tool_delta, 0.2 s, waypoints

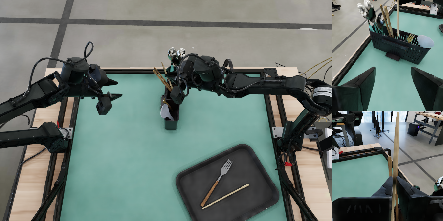R 6 778 504, -83 37 43, 43 -8 90, 5. L -187 795 453, 75 58 31, 38 -1 -92, 50. Camera 1016, -1 91 42, 100 1 0

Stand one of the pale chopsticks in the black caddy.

R467497513500500500495 L500500500500500500501
